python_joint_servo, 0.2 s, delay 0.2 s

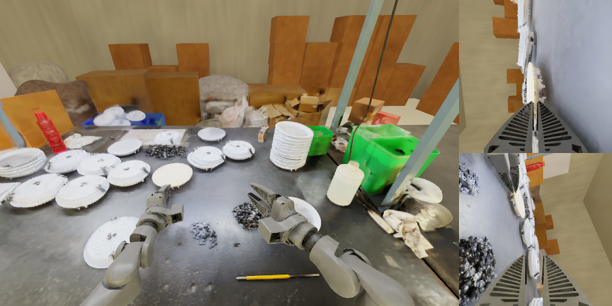R joints -98 -35 -15 -125 -56 -1 4, 364 -55 120, 86 50 -12, 21 -12 97, 32. L joints 85 30 17 -104 63 25 -1, 478 293 32, 98 6 -21, -20 -1 -98, 6. Base. Camera -119 25 586, 84 0 -54, 0 -100 -1
right.servo_j([-1.704, -0.604, -0.260, -2.177, -0.986, -0.011, 0.064])
right.gripper.move(0.032)
left.servo_j([1.478, 0.516, 0.301, -1.811, 1.093, 0.441, -0.015])
left.gripper.move(0.006)
base.move(0.000, 0.000, 0.000)

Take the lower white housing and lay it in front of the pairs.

left.servo_j([1.478, 0.516, 0.301, -1.819, 1.093, 0.440, -0.025])
left.gripper.move(0.000)
